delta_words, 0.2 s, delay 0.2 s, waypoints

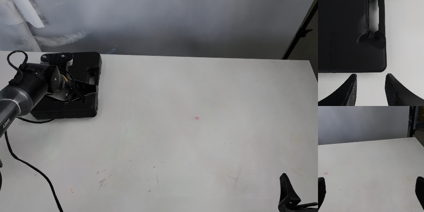R 326 548 169, 2 22 98, 100 9 -4, 100. L -247 590 438, -1 88 48, 100 -1 4, 29. Camera 747, 0 83 56, 100 0 0

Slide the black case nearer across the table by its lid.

L right 11 down 31 away 65 tipnear 1 close 1
